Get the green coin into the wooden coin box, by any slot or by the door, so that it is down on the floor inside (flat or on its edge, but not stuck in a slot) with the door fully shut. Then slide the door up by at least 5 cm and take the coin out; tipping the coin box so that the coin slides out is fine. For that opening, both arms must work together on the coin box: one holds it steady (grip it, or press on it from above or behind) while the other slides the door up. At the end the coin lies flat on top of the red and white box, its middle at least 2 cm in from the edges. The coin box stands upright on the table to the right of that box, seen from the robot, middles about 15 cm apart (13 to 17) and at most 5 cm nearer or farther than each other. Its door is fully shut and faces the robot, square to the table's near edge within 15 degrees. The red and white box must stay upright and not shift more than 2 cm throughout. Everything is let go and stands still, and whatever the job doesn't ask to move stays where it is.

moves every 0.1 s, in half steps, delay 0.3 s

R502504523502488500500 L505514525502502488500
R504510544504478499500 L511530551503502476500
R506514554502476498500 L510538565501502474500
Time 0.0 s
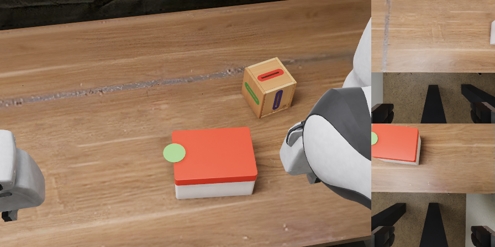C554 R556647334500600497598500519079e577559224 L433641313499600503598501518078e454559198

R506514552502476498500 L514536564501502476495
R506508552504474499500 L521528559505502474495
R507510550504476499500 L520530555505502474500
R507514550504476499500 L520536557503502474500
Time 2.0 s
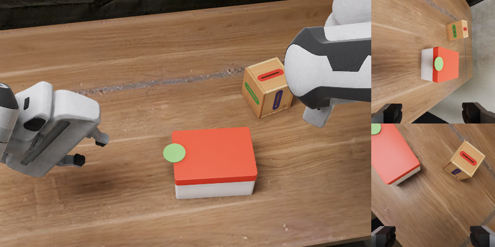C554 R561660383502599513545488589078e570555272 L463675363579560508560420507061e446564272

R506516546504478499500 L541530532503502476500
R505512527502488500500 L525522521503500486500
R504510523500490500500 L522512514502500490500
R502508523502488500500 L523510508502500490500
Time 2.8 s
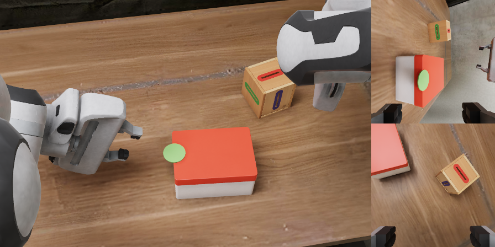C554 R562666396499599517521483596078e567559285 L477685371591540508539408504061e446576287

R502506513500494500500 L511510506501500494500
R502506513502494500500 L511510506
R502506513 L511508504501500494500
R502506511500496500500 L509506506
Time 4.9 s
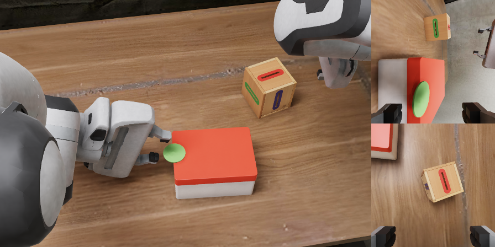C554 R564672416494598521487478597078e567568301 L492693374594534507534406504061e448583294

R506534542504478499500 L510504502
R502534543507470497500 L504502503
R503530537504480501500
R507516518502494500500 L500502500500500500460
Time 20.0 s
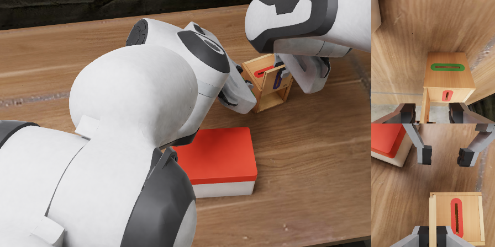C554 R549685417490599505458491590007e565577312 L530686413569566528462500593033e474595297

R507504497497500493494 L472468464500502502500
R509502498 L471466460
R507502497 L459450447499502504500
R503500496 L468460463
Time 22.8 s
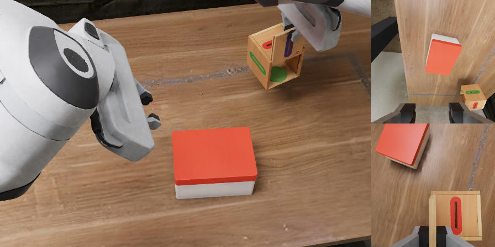C554 R549659417500600501457499590006e564569302 L487642357561577519471500596033e448553241

hold
R477496481
R455492461
R439488448
R464492467
R471498472
R464500467
R442496450
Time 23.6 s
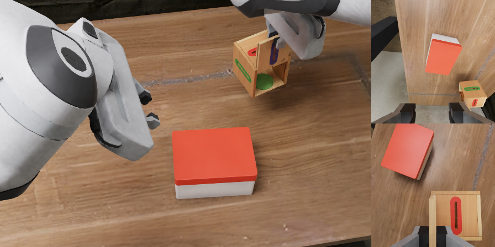C554 R539657408500600500457500590006e563566297 L487641357561577519471500596033e448553240

R460494464
R469498470
R464502467
R442500452
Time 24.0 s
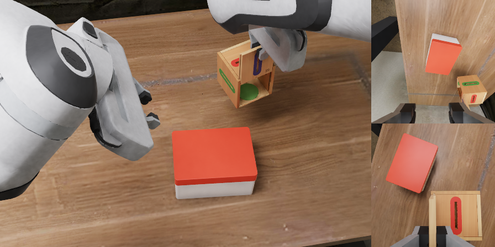C554 R530656400500600501457500590006e561563292 L487641357561577519471500596033e448553240

R460498466
R469504470
R464510467502502500494
R444510451
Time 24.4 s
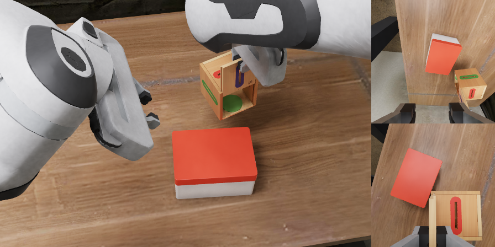C554 R522656393500600500457500590006e560561288 L487641357561577519471500596033e448553240

R462504466
R484512466511502506494
R489522459520502510494
R486524446520500510494
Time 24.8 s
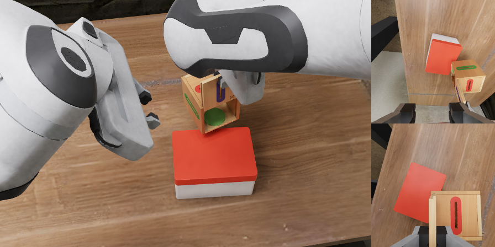C554 R513658384500600501457499590006e559559283 L487641357561577519471500596033e448553240

R496512456522500510494
R513504476526500513494
R516506483517500509494
R510508478513500507494
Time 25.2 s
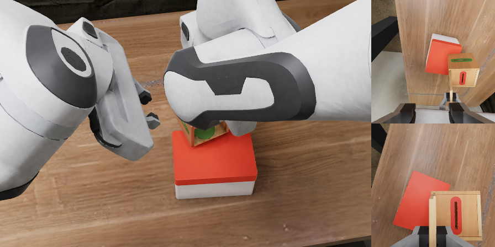C554 R511661377494599515458483589006e561556276 L487641357561577519471500596033e448553240

R504500489515500507494
R510504481517500507494
R507506485509500504494
R503502496507500503494
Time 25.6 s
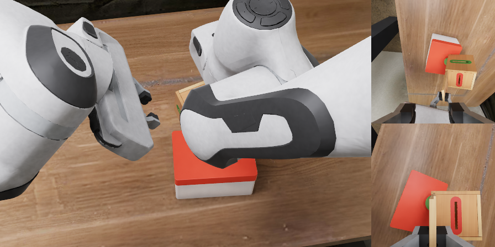C554 R513662373488595528460469586006e563555270 L487641357561577519471500596033e448553240

R503502496509500506494
R506506489511500506494
R507506487511500506494
R506502489511500506494
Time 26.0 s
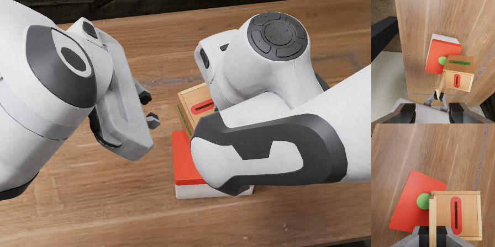C554 R514662371485593533460464584006e564554268 L487641357561577519471500596033e448553240

R503502494507500503494
hold
R499498504
R499498504
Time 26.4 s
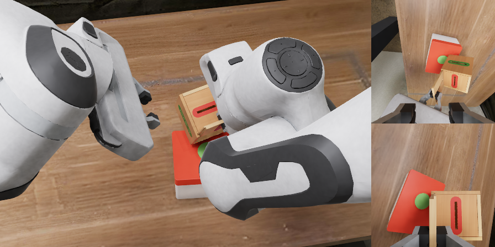C554 R516664368481590541462455581006e564554267 L487641357561577519471500596033e448553240

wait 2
R535478507487508495494
R571458509474516489494
R587452514470518488494
R573472512475514491494
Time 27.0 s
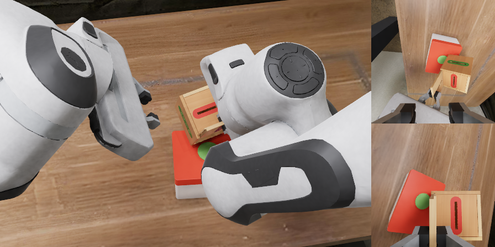C554 R517664368483591538463458583006e565554265 L487641357561577519471500596033e448553240

R555498508479510494494
R561498514479512494494
R564494514477512494494
R566500515477512494494
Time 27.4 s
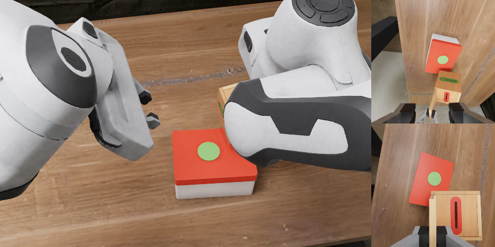C554 R534657370494597521471478593006e568553261 L487641357561577519471500596033e448553240

R552528514482510497494
R536550513486508497494
R528562511486506497494
R516562511494502499494
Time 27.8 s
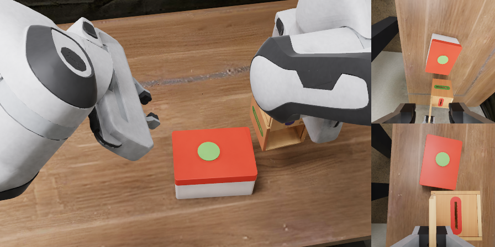C554 R547658372499600507479493598006e569554266 L487641357561577519471500596033e448553240

R505562507
R498560500
R498562502
R499556506
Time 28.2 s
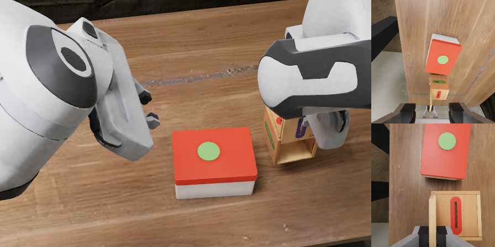C554 R551671374500600501481499598006e567556276 L487641357561577519471500596033e448553240

R499540504
R500536502
R500530502
R500538500
